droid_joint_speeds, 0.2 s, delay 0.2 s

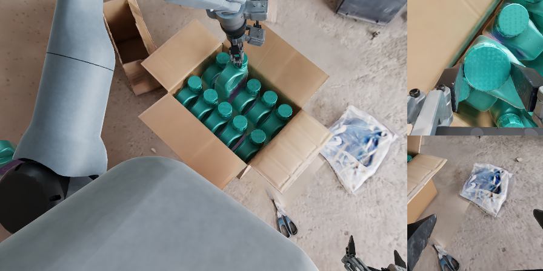R joints -123 68 71 136 27 -27 -30, 300 -328 386, 79 22 -58, 29 -96 2, 101. L joints 130 70 -44 -74 -98 16 32, 573 221 300, 10 -18 -98, -87 -49 0, 48. Camera 82 8 1184, 24 17 -96, 58 -81 0

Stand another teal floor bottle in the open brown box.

[0.00, 0.00, 0.00, 0.00, 0.00, 0.00, 0.00, 0.00, 0.26, -0.04, -0.14, 0.15, 0.08, 0.00, -0.07, 0.67]
